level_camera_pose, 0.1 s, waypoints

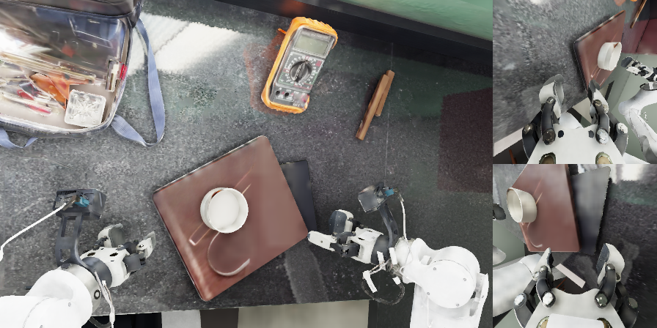R 522 774 -120, -53 80 27, 84 49 22, 85. L 165 773 -120, 66 69 29, 71 -71 6, 43. Camera 840, 42 91 0, 91 -42 0
R631693220447580527584549522085 L541693220566569529571429506043

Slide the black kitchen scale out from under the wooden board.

R630695219446581523584550520084 L544695218568568527568428509039
